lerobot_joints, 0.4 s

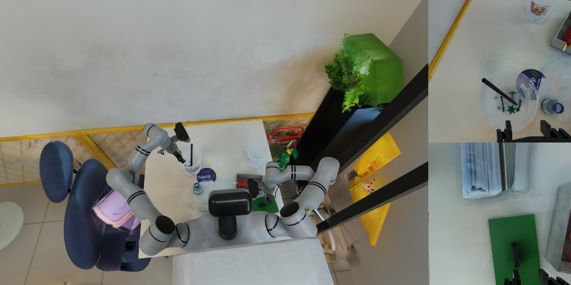R joints 46 68 -140 -121 -107 -86 165, 196 -240 87, -6 -8 -100, 100 2 -6, 35. L joints -62 -70 103 77 98 100 -153, 412 186 248, 17 -18 -97, -93 -37 -9, 51. Camera -148 41 1277, 52 -3 -85, -9 -100 -2
{"right_j1.pos": 45.8, "right_j2.pos": 68.1, "right_j3.pos": -139.8, "right_j4.pos": -121.2, "right_j5.pos": -107.3, "right_j6.pos": -85.8, "right_j7.pos": 164.8, "right_grip.pos": 55, "left_j1.pos": -62.4, "left_j2.pos": -70.2, "left_j3.pos": 103.3, "left_j4.pos": 76.6, "left_j5.pos": 98.5, "left_j6.pos": 99.6, "left_j7.pos": -152.8, "left_grip.pos": 79}

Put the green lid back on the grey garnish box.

{"right_j1.pos": 40.0, "right_j2.pos": 72.3, "right_j3.pos": -144.3, "right_j4.pos": -127.9, "right_j5.pos": -120.7, "right_j6.pos": -85.5, "right_j7.pos": 166.5, "right_grip.pos": 55, "left_j1.pos": -62.4, "left_j2.pos": -70.2, "left_j3.pos": 103.3, "left_j4.pos": 76.6, "left_j5.pos": 98.5, "left_j6.pos": 99.6, "left_j7.pos": -152.8, "left_grip.pos": 81}
